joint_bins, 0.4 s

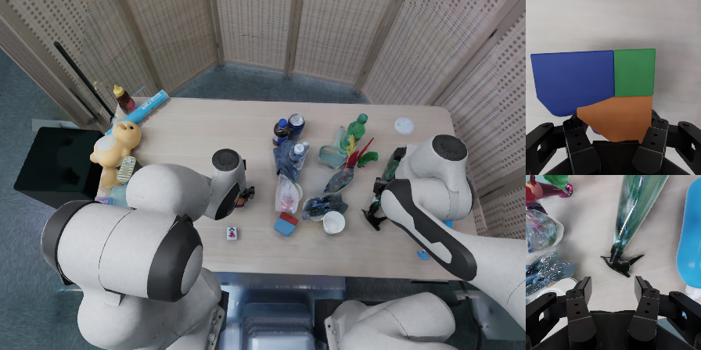R joints 28 -30 -39 -157 -25 130 -25, 364 -311 196, 0 0 -100, -19 -98 0, 50. L joints 42 3 -54 -161 8 162 -72, 363 162 50, 0 0 -100, 14 -99 0, 58. Camera 39 54 1104, 37 2 -93, 8 -100 1

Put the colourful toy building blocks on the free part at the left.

128 128 128 128 128 128 128 150 118 140 146 130 160 133 105 54
